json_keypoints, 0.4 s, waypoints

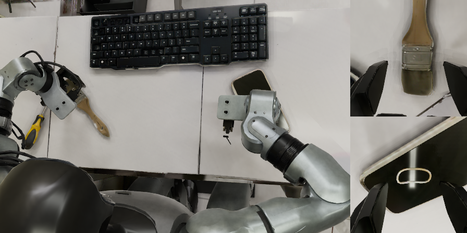R 208 -202 34, -1 -1 -100, 100 -9 -1, 54. L 242 261 29, -13 -13 -98, -68 73 0, 62. Camera 146 -200 848, 6 23 -97, 5 -97 -23
{"right": {"points": [208.9, -201.7, 153.8, 171.0, -199.0, 34.1, 244.6, -205.8, 33.5]}, "left": {"points": [257.8, 276.0, 147.2, 213.8, 290.8, 29.3, 269.5, 231.1, 29.2]}}

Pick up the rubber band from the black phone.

{"right": {"points": [207.3, -201.7, 142.6, 169.0, -199.1, 23.0, 243.0, -205.7, 22.2]}, "left": {"points": [256.8, 275.5, 129.3, 212.2, 290.5, 11.8, 266.9, 231.0, 11.2]}}
